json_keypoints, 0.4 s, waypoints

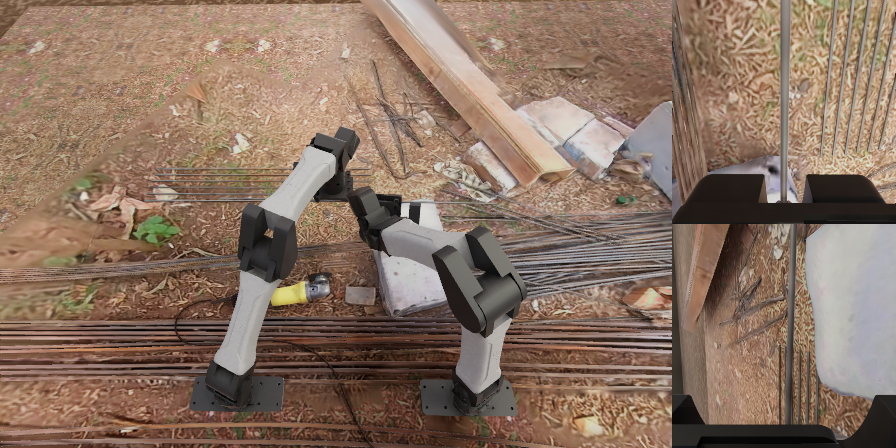R 465 -46 177, 79 -24 -56, -58 -1 -81, 46. L 477 3 176, 20 1 -98, 98 0 20, 3. Camera -84 17 959, 52 2 -85, 2 -100 -2
{"right": {"points": [369.7, -16.9, 244.8, 483.7, -45.6, 204.0, 445.6, -46.0, 150.6]}, "left": {"points": [452.7, 2.1, 293.1, 488.6, 3.3, 178.0, 465.6, 3.3, 173.3]}}

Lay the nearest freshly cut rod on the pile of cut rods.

{"right": {"points": [382.4, -22.0, 238.9, 496.3, -49.4, 197.3, 458.1, -50.0, 144.4]}, "left": {"points": [452.6, 2.1, 293.1, 486.9, 3.3, 177.7, 467.3, 3.3, 173.6]}}
